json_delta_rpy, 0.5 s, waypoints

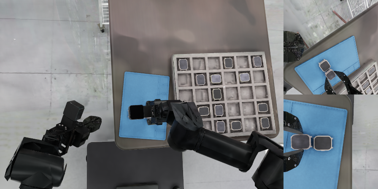R 318 21 -133, 0 14 -99, 100 5 1, 38. L 294 222 -80, 28 -51 -81, -56 -77 29, 0. Camera 281 190 843, 12 -15 -98, -2 -99 14

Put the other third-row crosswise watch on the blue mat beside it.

{"right": {"position": {"x": 1.1, "y": -1.0, "z": -1.2}, "rotation": {"roll": -0.1, "pitch": 0.0, "yaw": 0.0}, "grip": 0.54}, "left": {"position": {"x": -8.3, "y": -96.8, "z": 1.9}, "rotation": {"roll": -0.5, "pitch": 0.0, "yaw": -0.1}}}
